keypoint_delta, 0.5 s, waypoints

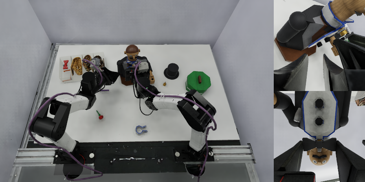R 8 780 594, -21 0 98, -98 0 -21, 69. L -94 802 574, 53 10 84, 67 -65 -35, 27. Camera 962, 2 87 50, 100 -3 0

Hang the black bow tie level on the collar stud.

R502501500512501504483501496 L500500500503497498497503502
